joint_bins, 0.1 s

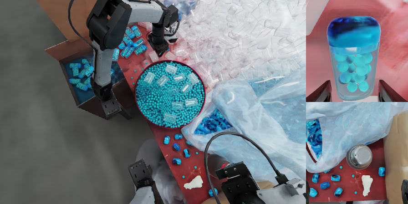R joints -13 77 99 -84 -5 -11, 275 -274 307, 48 -1 -88, 0 -100 1, 98. L joints 17 117 81 -57 3 14, 348 331 15, -2 -7 -100, 7 -100 7, 51. Camera 118 -70 723, 11 22 -97, 89 -45 0

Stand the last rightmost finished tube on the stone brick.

128 128 128 128 128 128 255 126 138 144 118 124 125 135
